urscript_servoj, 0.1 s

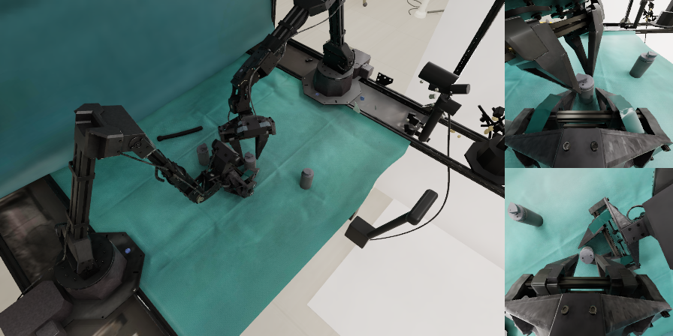R joints -4 21 9 26 52 -77, -39 -6 60, -32 20 -92, 53 85 0, 37. L joints -7 27 46 -8 -53 2, -41 -3 25, -3 -94 -34, -100 3 0, 42. Camera -445 408 775, 42 -44 -80, -73 -69 0
servoj([-0.0621, 0.3604, 0.1604, 0.4461, 0.9063, -1.3367]) # right
rq_move(129) # right
servoj([-0.1291, 0.4753, 0.7963, -0.1355, -0.9296, 0.0436]) # left
rq_move(113) # left

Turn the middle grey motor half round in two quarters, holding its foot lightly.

servoj([-0.0646, 0.3686, 0.1513, 0.4512, 0.9106, -1.3302]) # right
rq_move(97) # right
servoj([-0.1325, 0.4771, 0.7967, -0.1334, -0.9256, 0.0499]) # left
rq_move(70) # left
